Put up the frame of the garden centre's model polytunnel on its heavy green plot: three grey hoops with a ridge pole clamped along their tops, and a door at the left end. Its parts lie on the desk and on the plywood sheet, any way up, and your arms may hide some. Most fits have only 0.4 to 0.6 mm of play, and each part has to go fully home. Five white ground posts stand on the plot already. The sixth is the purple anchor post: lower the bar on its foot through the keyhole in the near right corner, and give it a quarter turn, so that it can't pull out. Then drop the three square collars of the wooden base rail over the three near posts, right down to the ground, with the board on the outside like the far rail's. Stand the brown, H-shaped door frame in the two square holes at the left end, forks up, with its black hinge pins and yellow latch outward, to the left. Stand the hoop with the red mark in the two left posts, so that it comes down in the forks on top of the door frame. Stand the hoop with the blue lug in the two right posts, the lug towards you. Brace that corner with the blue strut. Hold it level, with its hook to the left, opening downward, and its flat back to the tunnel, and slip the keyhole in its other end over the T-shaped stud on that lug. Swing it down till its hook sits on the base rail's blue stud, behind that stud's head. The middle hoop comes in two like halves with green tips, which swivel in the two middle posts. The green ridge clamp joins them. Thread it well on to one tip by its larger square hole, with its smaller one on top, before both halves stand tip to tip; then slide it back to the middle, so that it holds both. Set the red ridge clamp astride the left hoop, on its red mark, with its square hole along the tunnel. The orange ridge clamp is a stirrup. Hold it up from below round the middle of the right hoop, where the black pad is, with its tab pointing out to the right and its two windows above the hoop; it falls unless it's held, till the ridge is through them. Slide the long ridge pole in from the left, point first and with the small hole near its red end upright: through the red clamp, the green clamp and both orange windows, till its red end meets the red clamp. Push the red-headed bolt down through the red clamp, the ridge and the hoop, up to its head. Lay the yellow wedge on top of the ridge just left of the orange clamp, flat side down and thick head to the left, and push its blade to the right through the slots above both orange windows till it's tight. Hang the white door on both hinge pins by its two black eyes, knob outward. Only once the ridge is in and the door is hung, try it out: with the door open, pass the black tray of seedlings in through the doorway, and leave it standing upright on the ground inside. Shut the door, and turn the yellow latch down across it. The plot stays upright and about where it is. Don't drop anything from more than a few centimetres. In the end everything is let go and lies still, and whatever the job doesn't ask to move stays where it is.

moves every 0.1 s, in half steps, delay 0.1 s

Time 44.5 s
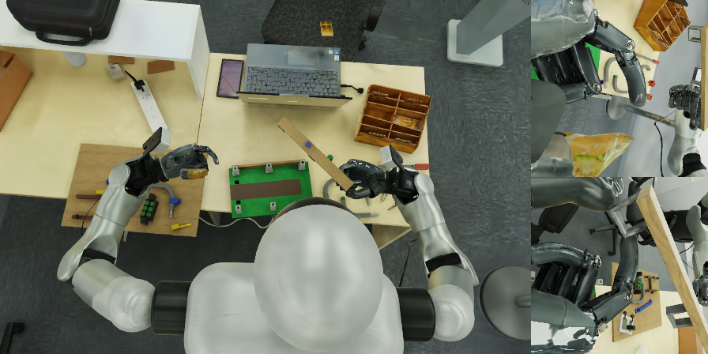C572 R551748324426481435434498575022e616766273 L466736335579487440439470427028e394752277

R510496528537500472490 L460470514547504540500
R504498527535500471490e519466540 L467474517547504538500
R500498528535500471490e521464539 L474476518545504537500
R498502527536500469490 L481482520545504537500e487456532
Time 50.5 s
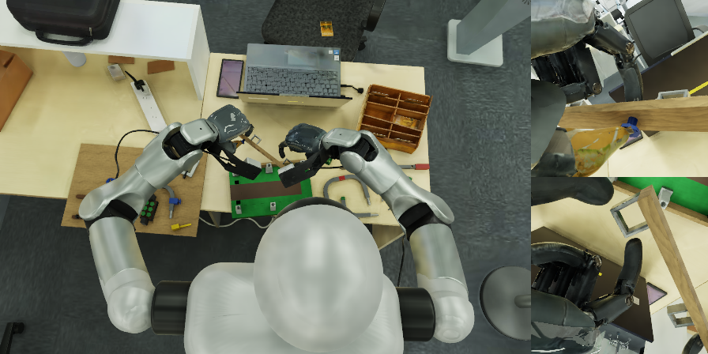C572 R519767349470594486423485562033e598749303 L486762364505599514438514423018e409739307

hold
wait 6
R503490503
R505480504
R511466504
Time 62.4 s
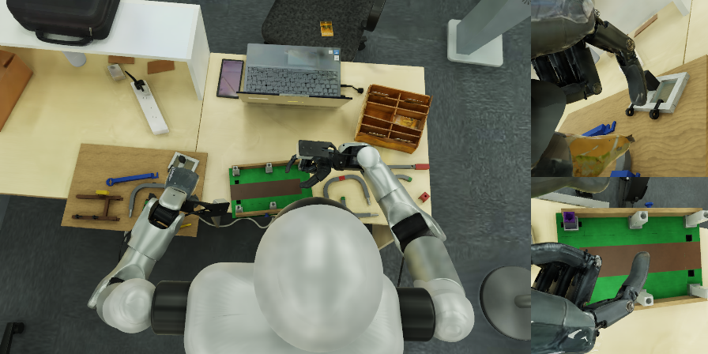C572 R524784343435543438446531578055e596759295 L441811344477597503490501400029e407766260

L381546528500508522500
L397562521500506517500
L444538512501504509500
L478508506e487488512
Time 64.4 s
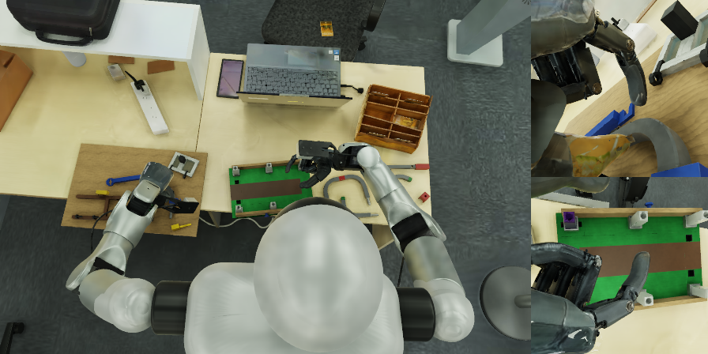C572 R524784343435543438446531578056e596759295 L418824352466594506480499402029e398758269

L495506507
L499504504
L504502501
L504500500
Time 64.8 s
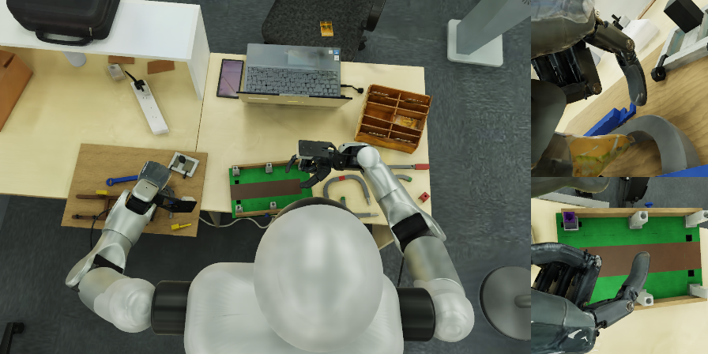C572 R524784343435543438446531578056e596759295 L416825353465594506481499402029e398758270

L504500500
hold
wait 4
L498504499
L497510501
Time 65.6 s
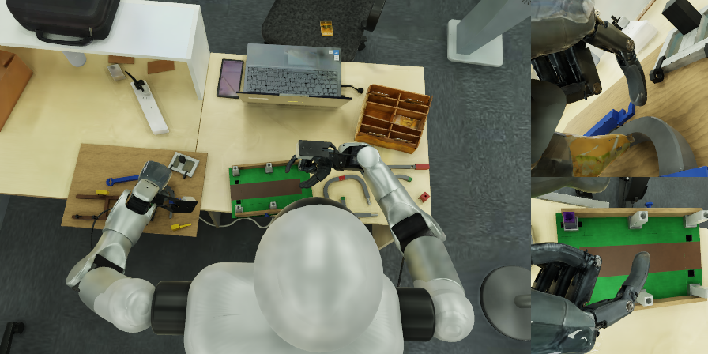C572 R524784343435543438446531578056e596759295 L417825353466594506480499402029e398758271

L496512500
L496510500
L497508501
L499506502
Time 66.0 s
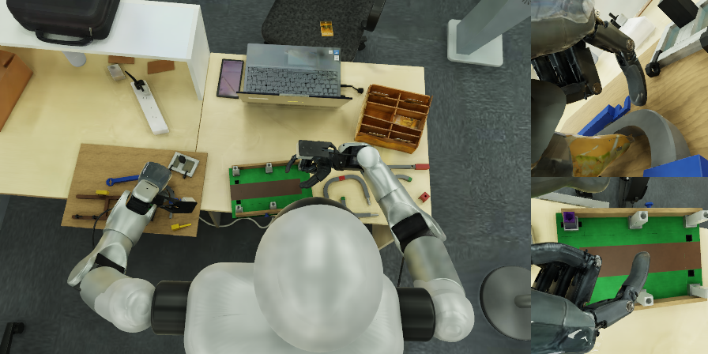C572 R524784343435543438446531578056e596759295 L416827353466594506480499402029e399758271

L500504500500502500494
L500504500500502500494e495494507
L498504499
L496504500
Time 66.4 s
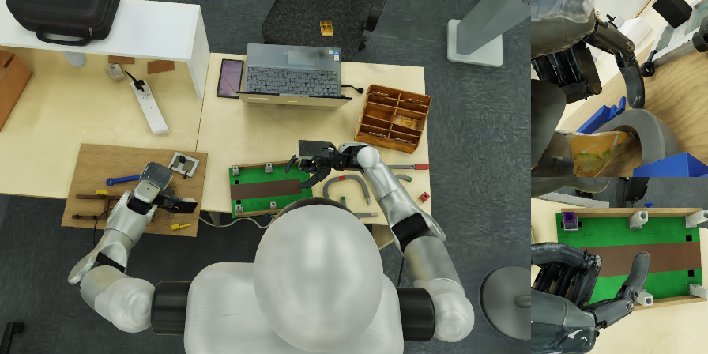C572 R524784343435543438446531578056e596759295 L417828353466594507479499402024e399758272

L494506500
L500500500
L500500500500500500500
hold
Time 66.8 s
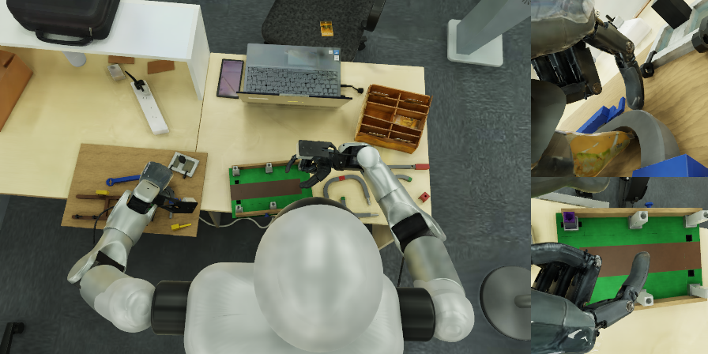C572 R524784343435543438446531578056e596759295 L417828353466594507479499402023e399758272

hold
hold
hold
L494502498499498502492
L491504496499498502492
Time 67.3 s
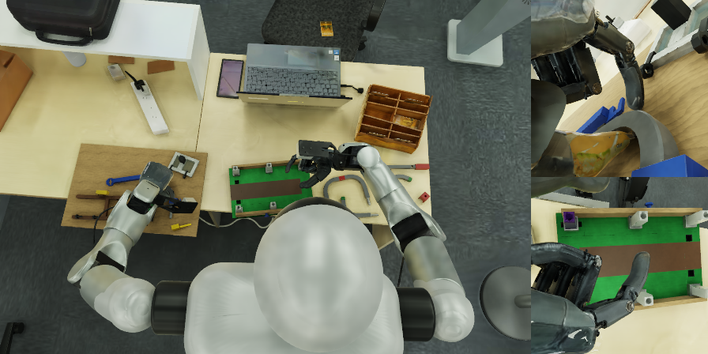C572 R524784343435543438446531578056e596759295 L417828353466594507479500402022e399758272

L493502497499498502482
L496500499499498502486
L496500499499498502491
L498500499500500500491
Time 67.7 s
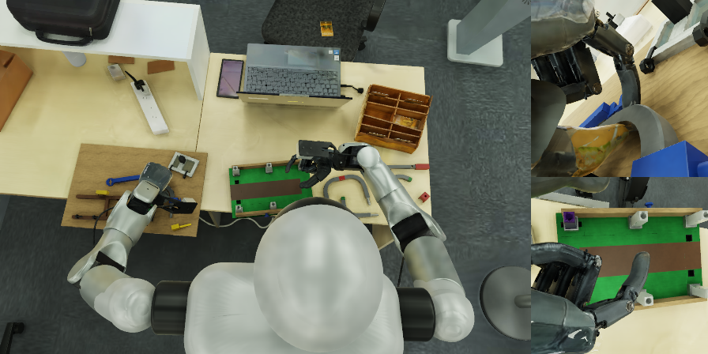C572 R524784343435543438446531578056e596759295 L416829353465594506480499402013e399758272

L497500501500500500491
hold
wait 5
R497492501499504508479 L503474499
R496486500498508516479 L509450499501502498491
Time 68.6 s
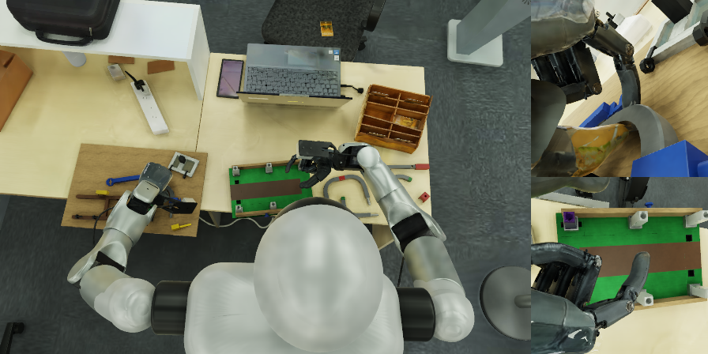C572 R523784343434543438446530578053e596759294 L416828353465594505480498402013e398758272

R494484498496510520481 L548430493507514492491
R496486499496510520492 L579424484513524490491
R496484499496510520500 L599422479513530488491
R496484499496512520500 L597424478513530488491
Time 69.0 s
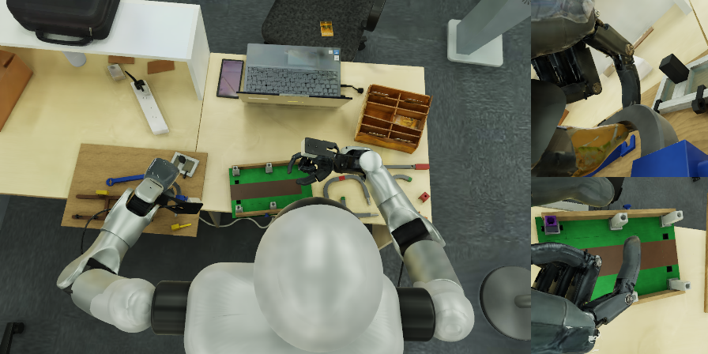C572 R522780343425532442447525581030e596762291 L428814351471595515469505405013e394755269

R496484500496512520500 L601426480513530488491
R496486499496510520500 L601428480511528487491
R494484498496510522500 L604426481511530487491
R493484497496510522500 L605422484514530486491
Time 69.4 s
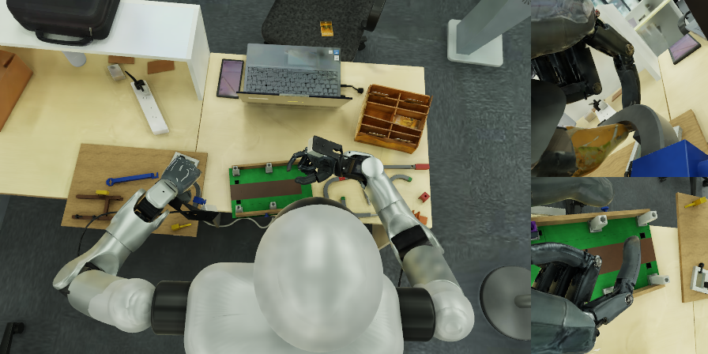C572 R521777344417519447451520585030e596765287 L448799347484595527451516414013e393754268

R494484500496510520500 L609424485517530485491
R494484500498510521500 L610426483517530485491
R494482498497510523500 L612426482515532484491
R493484497496510522500 L612426484515532484491
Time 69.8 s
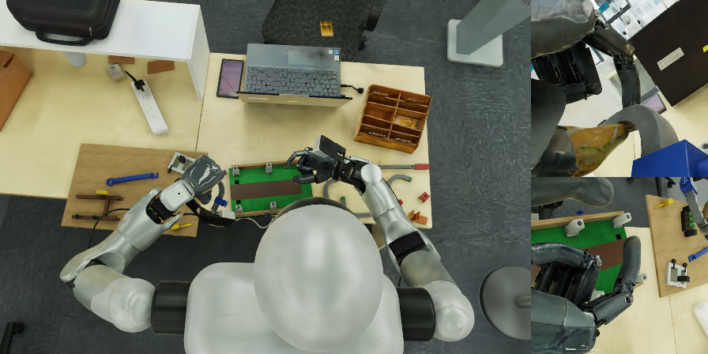C572 R520774344412505453454514588030e594767284 L469785343500592538436529429012e396756273

R494484500496510520500 L614426485515532484491
R494484498496510520500 L616426484517532485491
R494482498496512520500 L619428483517532485491
R493482497496512522500 L619428483516532482491
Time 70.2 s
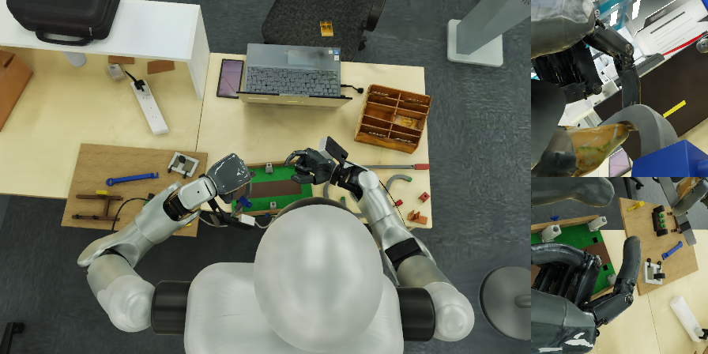C572 R519770344409491460459510591030e591770280 L491772339517588545426542448012e405758281

R493482497496510522500 L619430483516532482491
R494484500496510520500 L619432483517532483491e565490564
R494484500496510520500 L620432481517534483491e570482567
R494482500496510522500 L619432483517532483491
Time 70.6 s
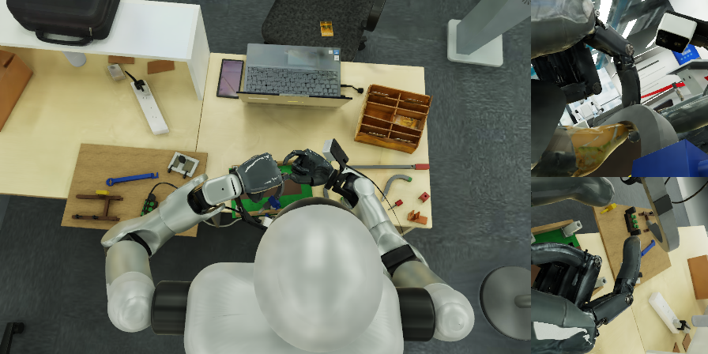C572 R517767344408476468465507593030e588772276 L514761335537580547421554470012e417758292

R496490499499506514500 L575454489511520489491
L531478493504508495491
L504494500
L503496497
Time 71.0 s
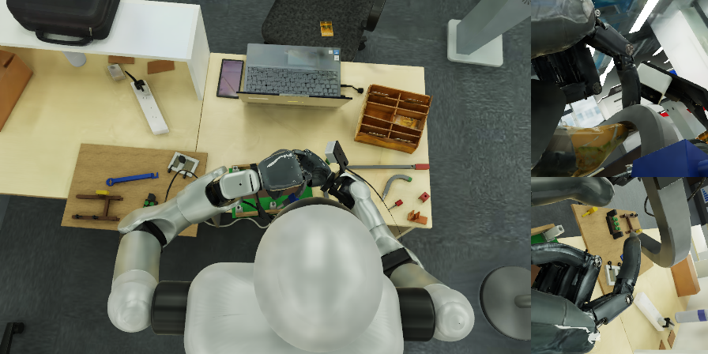C572 R517765343410468471468505595030e586772274 L525754334546575547422560482012e425756298

L503496497
L501496496
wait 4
R500498528498498495500
R497496551495494491500
R498490544498496495500
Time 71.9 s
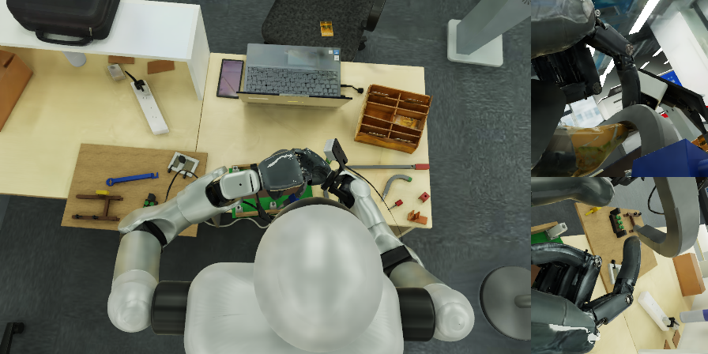C572 R517766346409470470467508594030e585771277 L526753334547575547422560483012e425756298

R490490535499496497500
R486492531497496497500
R488488525
R484490507
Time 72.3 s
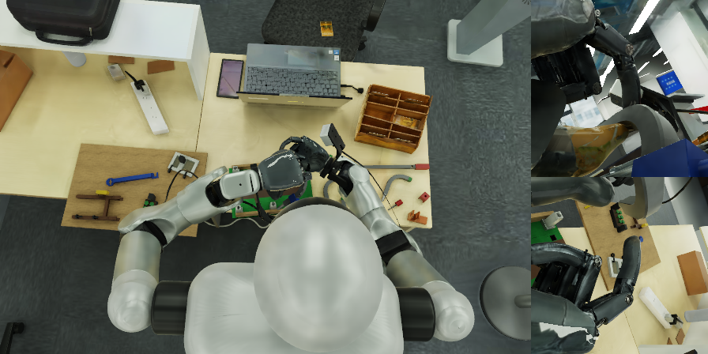C572 R515764354409472469465510593030e583767285 L526753334547575547422560483012e425756298

R482494497
R481494493
R487494495
R487494495
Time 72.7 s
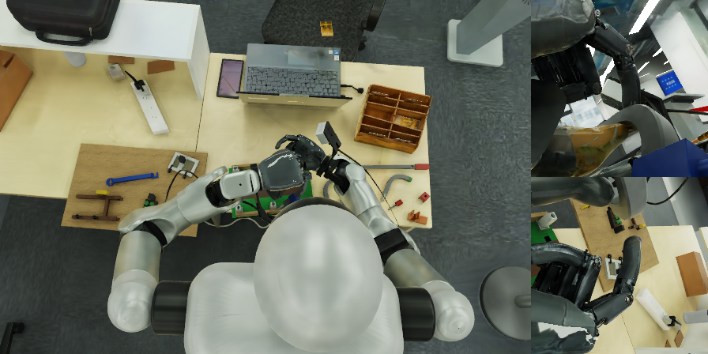C572 R512763354409472469465511593030e582767286 L526753334547575547422560483012e425756298

R485496494
R483496493e503498503
R485494494e505498504
R493494497
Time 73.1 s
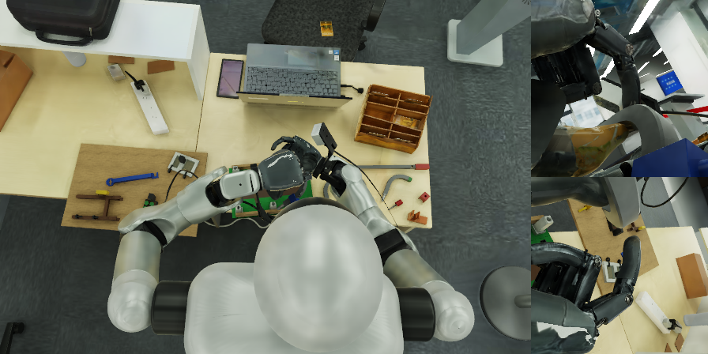C572 R509763353409472469465511593030e581767285 L526753334547575547422560483012e425756298

R498496499
hold
hold
R499496502501500498488
R499496502501500498488
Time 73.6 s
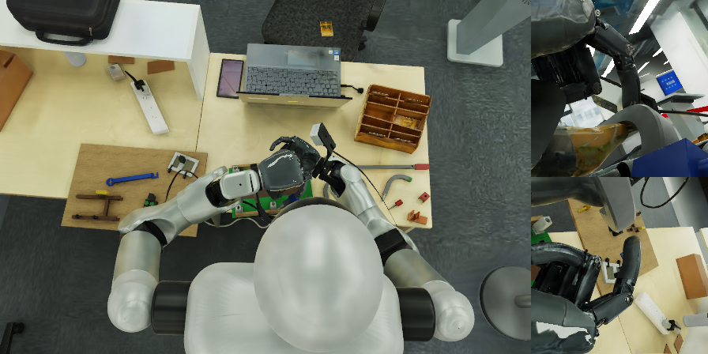C572 R509762352409472469465511593026e581767285 L526753334547575547422560483012e425756298

R500498500500500500480
R502500501500500500486
R501500503500500500491
R502500501500500500491
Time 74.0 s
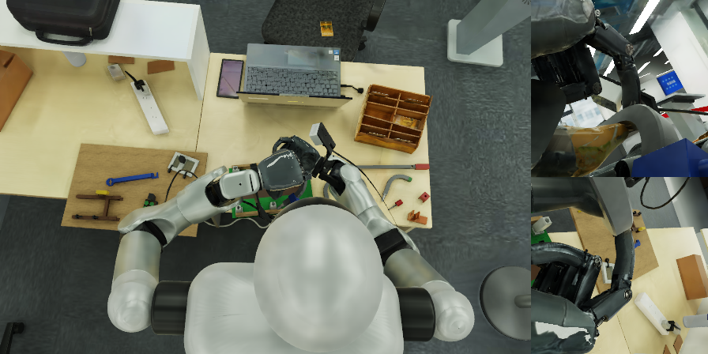C572 R509762352409473468464510593013e581766286 L525753334547575548422560483012e425756298

R502500501500500500491
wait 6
L500500500500500500528
L500500500500500500528
L500500500500500500519
L501500503500500500505
hold
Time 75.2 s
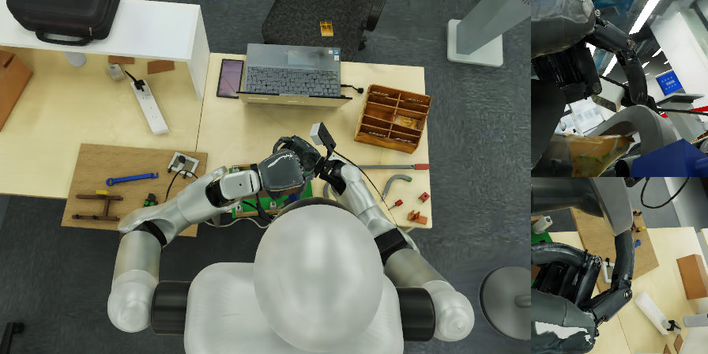C572 R509762352409473468464510593013e582766286 L526753333547575547422560483031e425756298

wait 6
L491490501
L485480500
L475470499
L468464498
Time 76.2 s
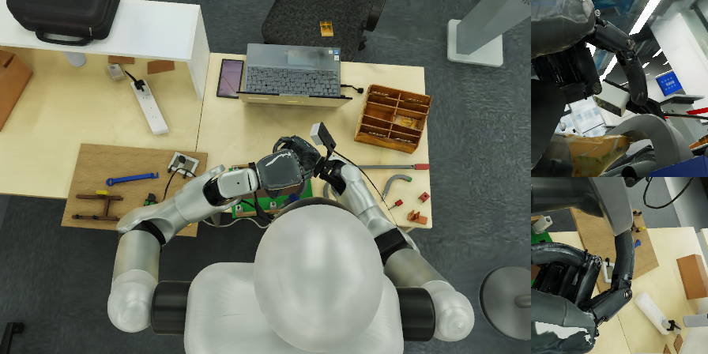C572 R509762352409473468464510593013e582766286 L524751333547575547422560483031e424756299

L478478500
L492494503
hold
hold
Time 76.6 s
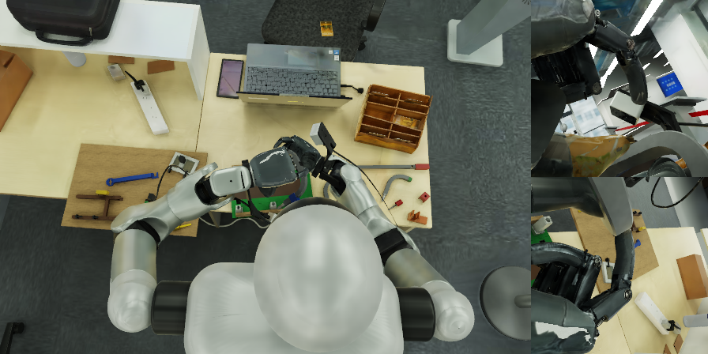C572 R509762352409473468464510593013e582766286 L521747333547574547422560483031e422754299

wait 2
R520530514508506475491
R540558529517512453491
R554570537520514443491
R551568533520512443491
R551568533518512443491
